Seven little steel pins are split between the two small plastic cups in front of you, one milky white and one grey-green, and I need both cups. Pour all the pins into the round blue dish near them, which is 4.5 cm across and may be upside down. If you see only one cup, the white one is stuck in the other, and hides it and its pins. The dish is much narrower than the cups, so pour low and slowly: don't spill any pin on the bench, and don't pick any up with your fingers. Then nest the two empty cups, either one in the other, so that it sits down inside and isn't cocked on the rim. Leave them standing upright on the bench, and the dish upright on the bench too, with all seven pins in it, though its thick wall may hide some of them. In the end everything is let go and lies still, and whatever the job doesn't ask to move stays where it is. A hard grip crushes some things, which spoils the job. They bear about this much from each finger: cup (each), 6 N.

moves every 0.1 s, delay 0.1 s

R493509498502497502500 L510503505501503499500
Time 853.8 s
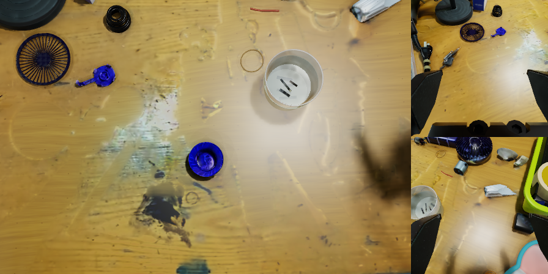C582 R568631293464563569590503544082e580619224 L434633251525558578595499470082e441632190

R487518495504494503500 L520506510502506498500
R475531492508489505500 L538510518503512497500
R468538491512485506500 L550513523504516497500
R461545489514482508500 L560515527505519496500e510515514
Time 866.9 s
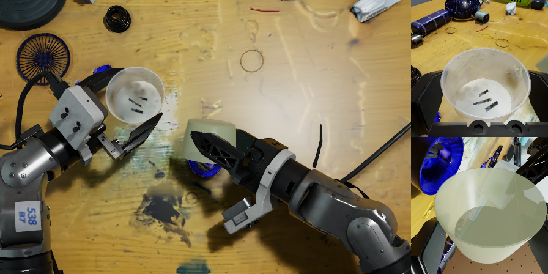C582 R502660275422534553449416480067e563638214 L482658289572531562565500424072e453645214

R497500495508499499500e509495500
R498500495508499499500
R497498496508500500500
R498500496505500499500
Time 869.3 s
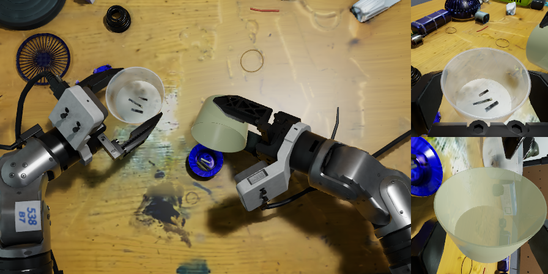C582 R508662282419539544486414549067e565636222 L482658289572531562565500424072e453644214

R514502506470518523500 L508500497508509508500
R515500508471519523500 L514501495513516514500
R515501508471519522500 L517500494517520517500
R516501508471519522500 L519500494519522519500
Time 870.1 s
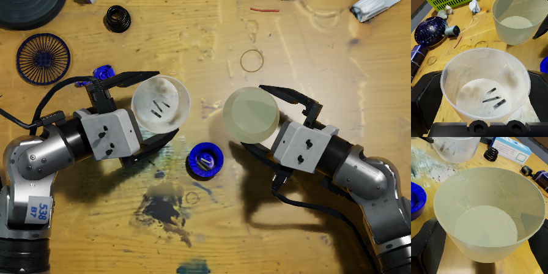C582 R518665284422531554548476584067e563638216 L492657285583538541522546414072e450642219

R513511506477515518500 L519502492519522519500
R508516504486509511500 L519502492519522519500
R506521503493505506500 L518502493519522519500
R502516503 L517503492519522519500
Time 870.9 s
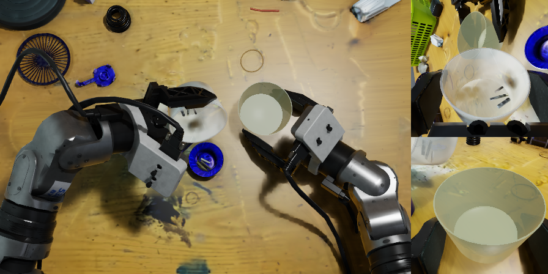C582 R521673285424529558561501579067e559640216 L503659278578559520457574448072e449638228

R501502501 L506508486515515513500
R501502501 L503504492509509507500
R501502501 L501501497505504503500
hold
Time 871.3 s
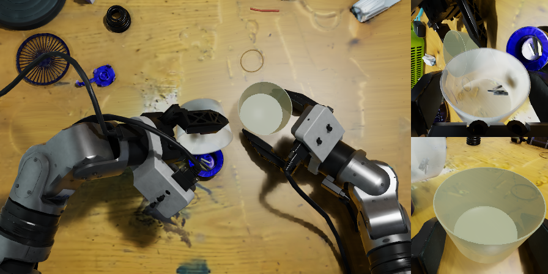C582 R521673285424529558561501579067e559640216 L504661274574565518443574464072e448638228

L501499502
L501499502
L501499502
hold
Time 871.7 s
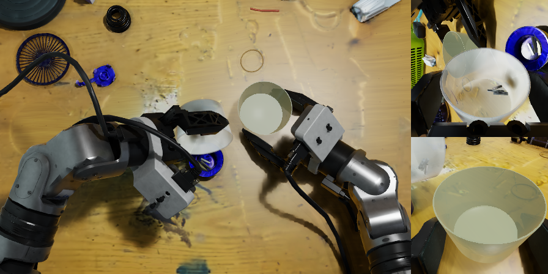C582 R521673286424529558561501579067e559640217 L504661275574565518443574465072e448638228

hold
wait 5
R500500500500500500516 L500501499506501501500
R500500500500500500516 L500502498513501502500
R499497501501500500510 L500502496518501503500
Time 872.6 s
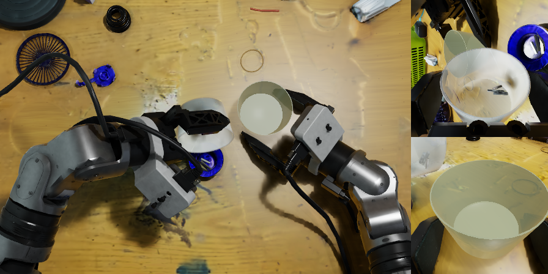C582 R521674285424531558561502579081e559640217 L505662274574564522443576469072e448639227

R499496501 L500501496519501504500
R499496501 L500501497519501504500
L500501497519500504500
R506496495 L500500497516500503500
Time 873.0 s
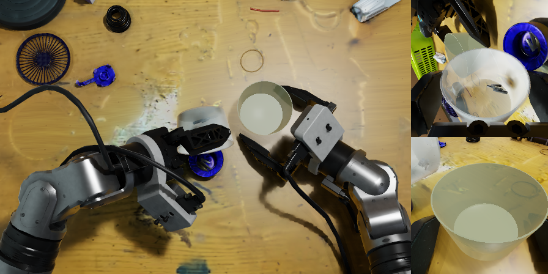C582 R521673285424530558561501579081e560639216 L505662273572560535440579487072e448641221

R513493490 L501499497514500502500
R519486487 L501499498512500502500
R521480486 L501500497511500502500
R523473485501502501500 L500499498510500502500
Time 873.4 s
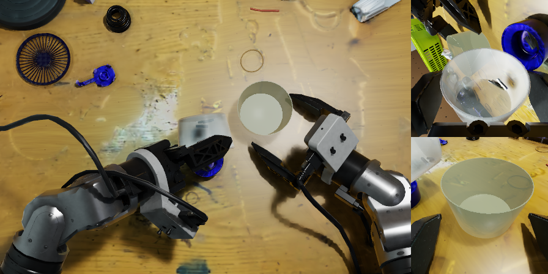C582 R527671281425531558561501579081e563637210 L505662272571556544438579499072e448642216

R524468484500504500500 L500499497508500501500
R523462485500505500500 L500500497507500501500
R523458487500505500500 L500500497507500501500
R519462490501505500500 L500500497507500501500
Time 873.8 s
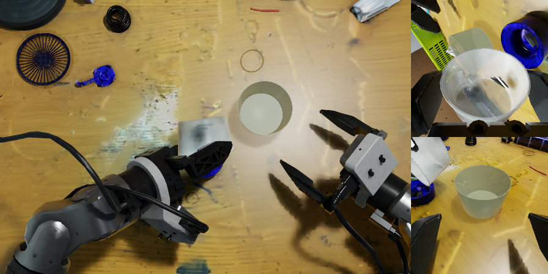C582 R535660274428533561565502576081e569631202 L505662272570552549438578506072e448642213

R515468493501505500500 L501500497507500501500
R509481497501503500500 L501501496507500501500
R505490500 L502501496507500501500
R503497501 L502501495507500502500
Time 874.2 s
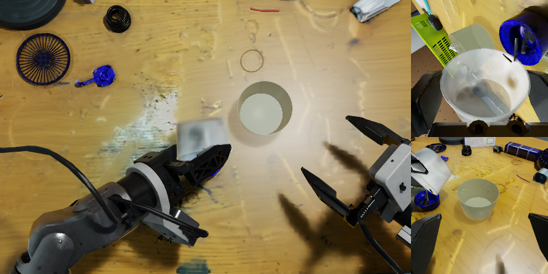C582 R539653272430533563567501574081e572627197 L504662271569548553437576513072e448642210

R502499500 L502501496507501502500
R502499500 L502501495507501501500
R502499500 L502501495507501501500
R502500500 L502501495507500501500
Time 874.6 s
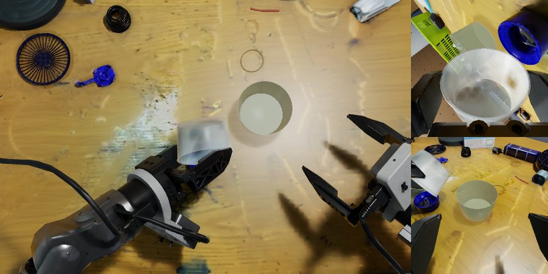C582 R539652272430533564568501574081e572627197 L504662271569545557436574519072e448642207

L502500495507500501500
L502501495507500501500e492495495
L503500495507501501500e490493497
L503501495505501501500
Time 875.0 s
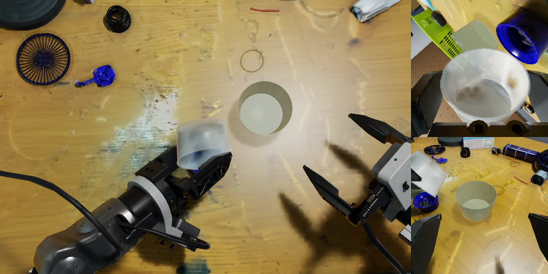C582 R539652272430533564568500574081e572627197 L504662270568540561435571526072e447641205

L504500496
L502501496
L501502496
L501502496
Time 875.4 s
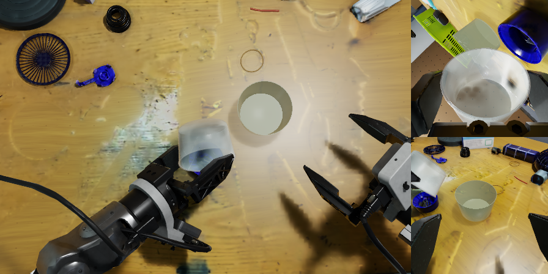C582 R539652272430533564568501573081e572627197 L505661270568538562435571528072e446641205

L501502496
L501501497
L501500498
hold
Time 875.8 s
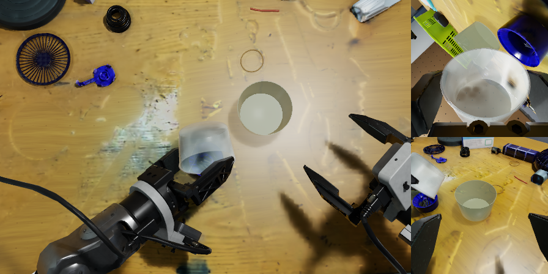C582 R539652272431533564568501573081e572627197 L505662269569539562435571528072e446641205

hold
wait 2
L499498504492500499500
L499496508485500498500
L499491513474500494500
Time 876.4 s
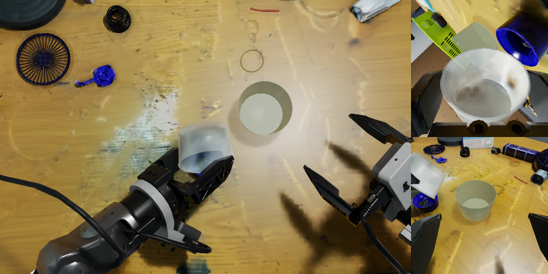C582 R539652272431533564568501573081e572627197 L505661271568543559434572524072e446640209

L498490515467499492500
L503484513463496487500
L508478509463493484500
L513474507464490480500
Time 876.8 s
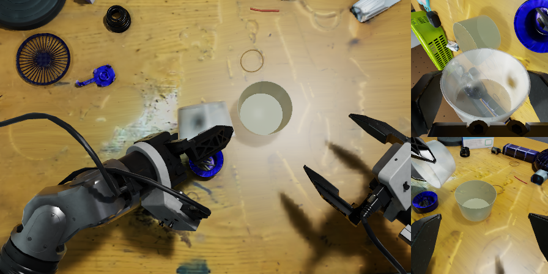C582 R539652272430533564568501573081e572627197 L506656276571556543441580491072e447640220

L514474508465487479500
L515481508466486478500
L515486509466485479500
L514491510467486479500
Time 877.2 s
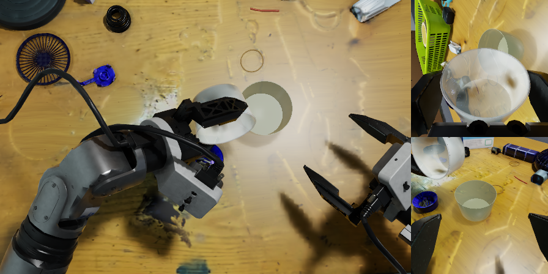C582 R539652272430533564568501573081e572627197 L512650278578555532465579450072e454642226

L514492511467486480500
L514493511467486480500
L515492511467485480500
L515495511468485480500
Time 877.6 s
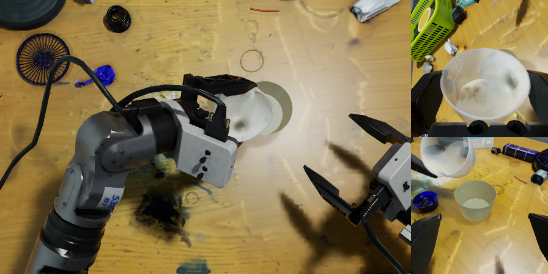C582 R539652272430533564568501573081e572627197 L517648281584547525492558419072e462643228

L515499511468486480500
L515505510468487480500
L515508510469487480500
L513509509475489484500
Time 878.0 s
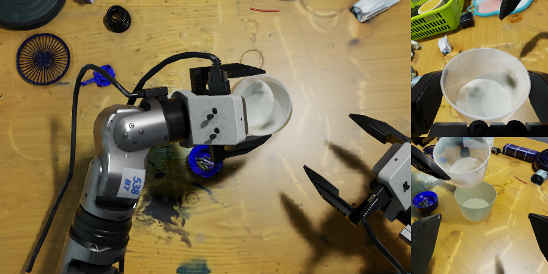C582 R539652272430533564568501573081e572627197 L522650284590537524517522404072e469644229

L511509507480491487500
L507506504488495493500
L505501502495499496500
L503498501
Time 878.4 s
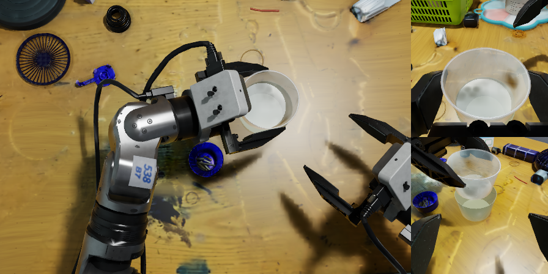C582 R539652272430533564568501573081e572627197 L524654285591534525526502404072e473644228

L504496500
L504494501
L504494501
L504496500
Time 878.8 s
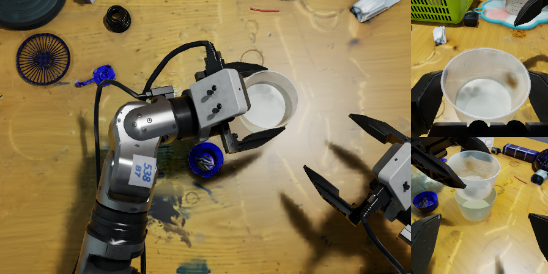C582 R539652272430533564568501573081e572627197 L524653285591533525526502403072e473644229

L503498499
L502498500
hold
hold
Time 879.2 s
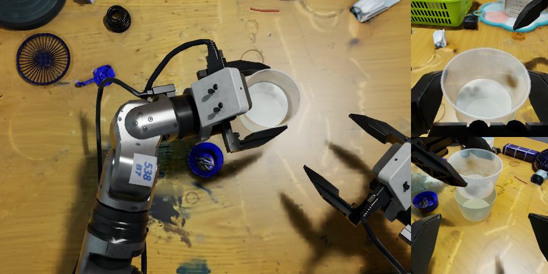C582 R539652272430533564568501573081e572627197 L525653285591532525525502403072e474644229

hold
hold
L499507501499499500500
L497514502498499499500
L497519502
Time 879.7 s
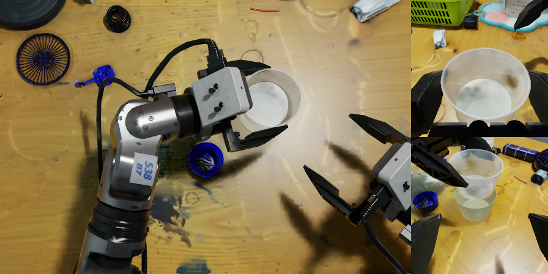C582 R539652272430533564568501573081e572627197 L525654285591532524525501403072e473644229

L497521501
L497517501
L498514500
L498510500
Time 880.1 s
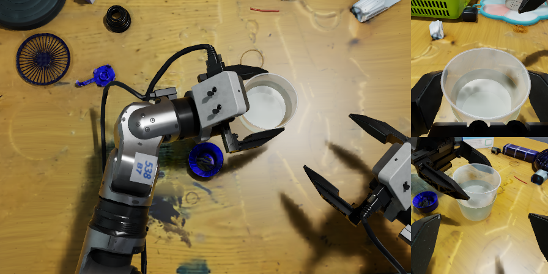C582 R539652272430533564568501573081e572627197 L525660286592532524525500403072e473644229

L498509500
L498506500
L497504500
L497503500
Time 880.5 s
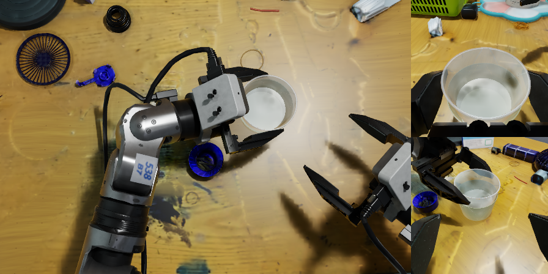C582 R539652272430533564568501573081e572627197 L525662286592532524525501403072e473644229

L497503500
L497503501
L497503500
L498502500
hold
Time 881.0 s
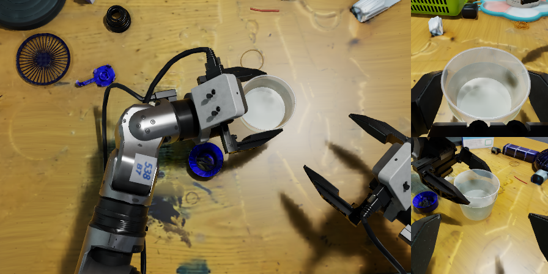C582 R539652272430533564568501573081e572627197 L524662286592532524525501403072e473644229

hold
hold
L499501500499500501510
L500501500499500501510
L500500500500500501507
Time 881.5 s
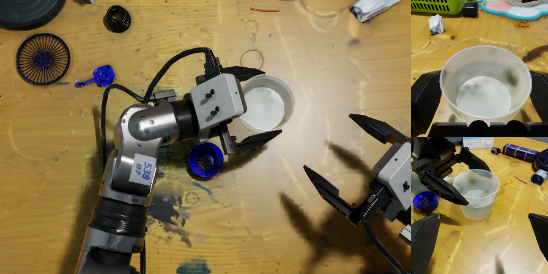C582 R539652272430533564568501573081e572627197 L524663286591533524526499404079e473644229

L501498500
L501498500
L502499500
hold
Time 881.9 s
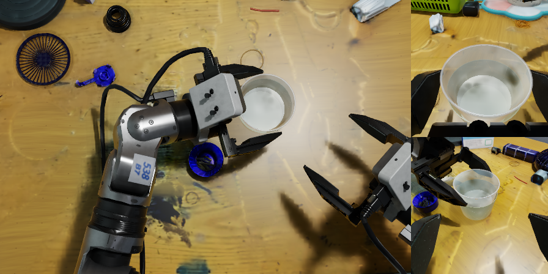C582 R539652272430533564568501573081e572627197 L524662286591532525526500403081e472645228

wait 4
L492495498
L483491495
L474485492500498500500
L469482492499496499500
L464477490499494499500
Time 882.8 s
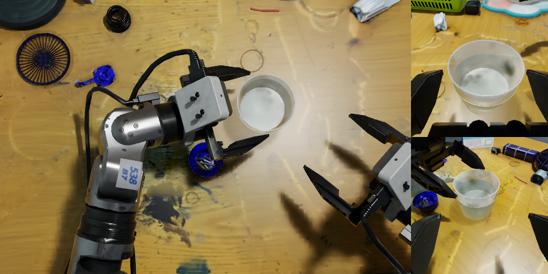C582 R539652272430533564568501573081e572627197 L517659284590534527528501404081e469646225

L460474489499492499500
L463476489500491499500
L468479491500491499500
L481487494500495499500
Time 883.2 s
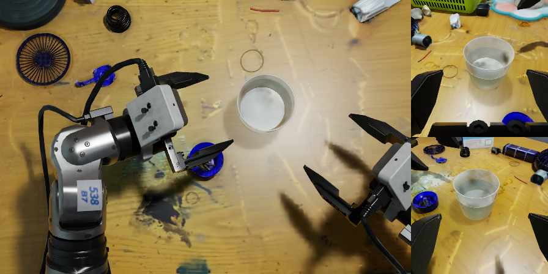C582 R539652272430533564568501573081e572627197 L504651281587534535537501407081e465647221

L490494497
L497499498
L498500498
L498500498
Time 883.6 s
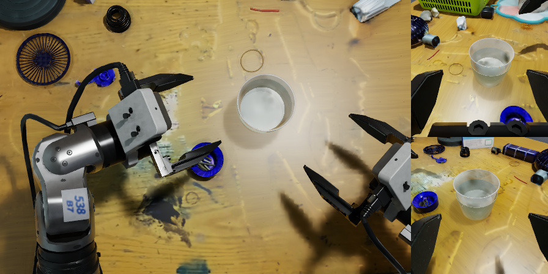C582 R539652272430533564568501573081e572627197 L502650281587533537539501408081e464647220

L498500498
L499501499
hold
hold
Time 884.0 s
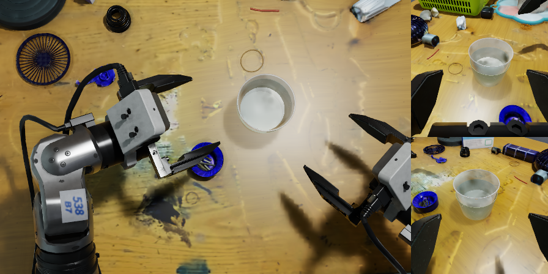C582 R539652272430533564568501573081e572627197 L502650281587533537539500408081e464647220

hold
hold
hold
hold
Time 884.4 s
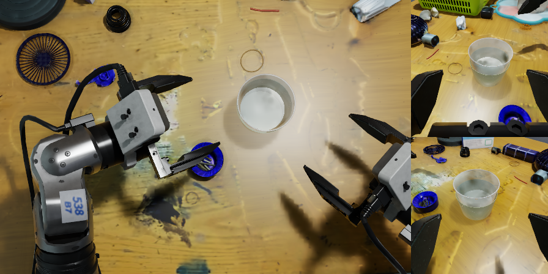C582 R539652272430533564568501573081e572627197 L502650280587533537539500408081e464647220

hold
hold
hold
hold
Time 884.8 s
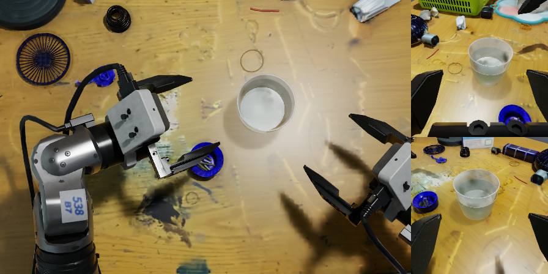C582 R539652272430533564568501573081e572627197 L502650280587533537539500408081e464647220

hold
hold
hold
hold
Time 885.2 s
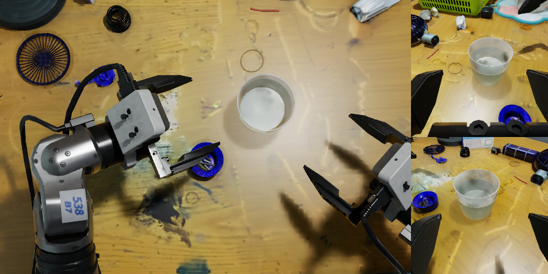C582 R539652272430533564568501573081e572627197 L502650280587533537539500408081e464647220

done
